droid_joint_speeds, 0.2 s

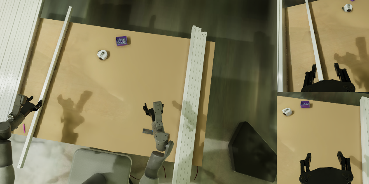R joints 13 22 9 -95 -2 54 38, 571 -302 182, 77 25 -59, 30 -95 -1, 72. L joints 3 26 -15 -110 -7 59 -30, 481 351 148, 75 -14 -65, -19 -98 -2, 51. Camera 360 -260 1466, 20 4 -98, 18 -98 0

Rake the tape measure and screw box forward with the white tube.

[0.00, 0.00, 0.00, 0.00, 0.00, 0.00, 0.00, 0.00, -0.31, -0.13, 0.20, 0.44, 0.12, 0.11, 0.22, 0.30]
